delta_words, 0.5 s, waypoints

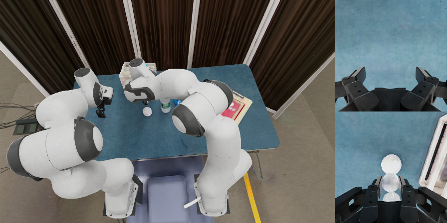R -163 966 649, 1 100 -1, -16 1 99, 28. L -388 930 560, 1 100 0, 0 0 -100, 85. Camera 1118, -2 86 51, 100 2 0

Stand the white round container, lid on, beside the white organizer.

R down 94 away 1 tipaway 0 close 28 L left 1 away 1 tipaway 0 close 1
